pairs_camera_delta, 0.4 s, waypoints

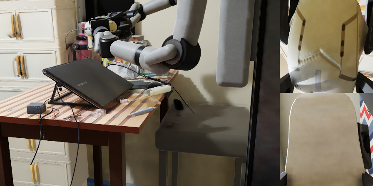R -121 -258 1247, -48 26 -84, 11 97 24, 62. L -164 -247 1229, -28 -38 88, 8 91 41, 61. Camera 307, -1 -97 -24

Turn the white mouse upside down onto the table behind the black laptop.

R: position x=-2 y=-4 z=+1 rotation rx=+12.8 ry=-1.5 rz=+1.1 grip=-16 | L: rotation rx=+12.3 ry=-1.6 rz=+1.0 grip=-15
